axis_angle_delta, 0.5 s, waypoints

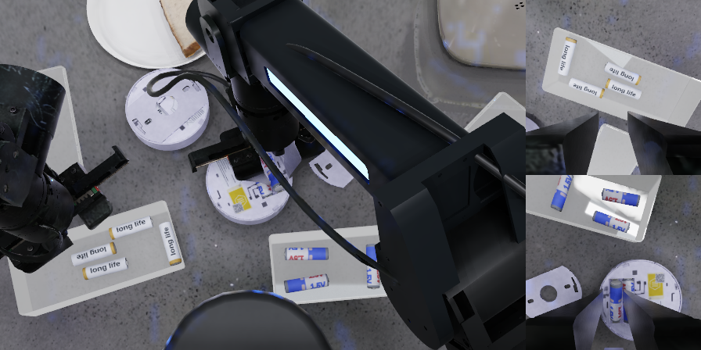R 371 -21 52, -23 -9 -97, -33 94 -1, 22. L 302 183 89, 3 -6 -100, -60 80 -7, 26. Camera 158 -4 719, 30 0 -95, -2 -100 0

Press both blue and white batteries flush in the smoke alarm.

right position: 0.0 -0.1 1.1; rotation: 0.58 0.09 -0.81 0.2; gripper: 2.1
left position: 1.6 -5.1 -0.2; rotation: -0.32 -0.46 -0.83 49.2; gripper: 5.0
